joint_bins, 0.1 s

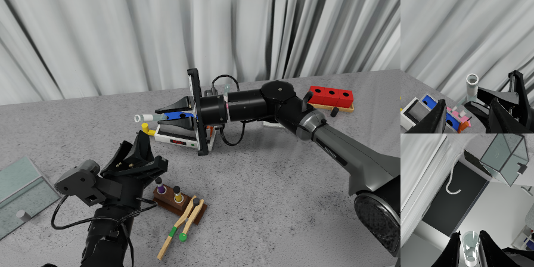R joints 19 112 -95 87 61 41, 390 71 216, 11 98 -19, -81 -2 -59, 13. L joints -54 64 -40 -69 -43 17, 315 126 241, 99 -17 1, -13 -74 66, 37. Camera 8 50 657, 60 -8 -80, -14 -99 0

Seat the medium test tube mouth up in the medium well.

128 128 129 129 127 127 0 128 128 128 128 128 128 94
